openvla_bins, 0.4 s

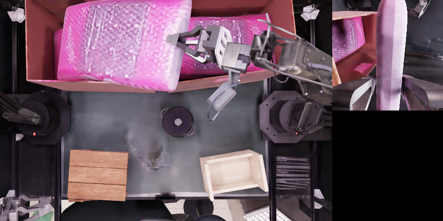R 18 -139 464, -90 -21 38, -38 -3 -92, 32. L -317 253 605, 88 1 48, 48 -1 -88, 53. Camera 921, 0 -2 -100

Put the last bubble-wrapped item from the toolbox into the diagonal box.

105 108 149 126 136 121 0 128 128 128 128 128 128 255
